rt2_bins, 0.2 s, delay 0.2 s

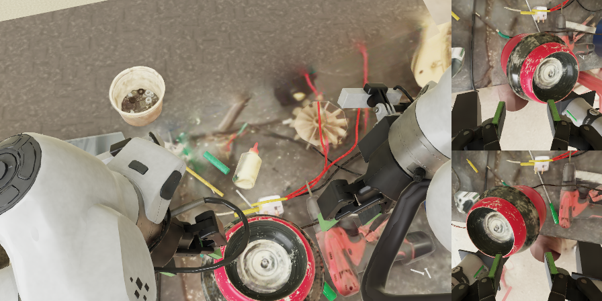R 341 -116 298, 0 34 -94, 1 -94 -34, 54. L 342 91 299, 0 -36 -93, -2 -93 36, 54. Camera 136 103 973, 45 -12 -88, -26 -96 0

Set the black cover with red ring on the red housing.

0 128 128 128 128 128 128 95 128 128 128 128 128 128 93
